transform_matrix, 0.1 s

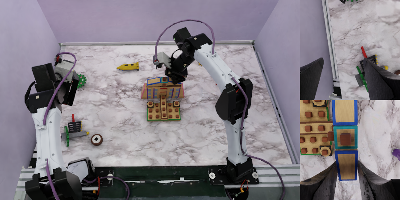R 399 -65 145, 0 48 -88, 100 1 0, 31. L 278 396 222, 69 17 -71, -11 -93 -34, 65. Camera -166 52 944, 50 -1 -87, -1 -100 0
right matrix: -0.004 1.000 -0.003 0.399 0.878 0.005 0.479 -0.065 0.479 -0.001 -0.878 0.145; gripper: 0.031
left matrix: 0.718 -0.114 0.687 0.278 -0.316 -0.933 0.175 0.396 0.620 -0.342 -0.706 0.222; gripper: 0.065

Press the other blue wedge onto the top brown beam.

right matrix: 0.002 1.000 -0.016 0.401 0.878 0.006 0.478 -0.065 0.478 -0.015 -0.878 0.140; gripper: 0.000
left matrix: 0.718 -0.116 0.686 0.279 -0.317 -0.932 0.174 0.396 0.619 -0.343 -0.706 0.222
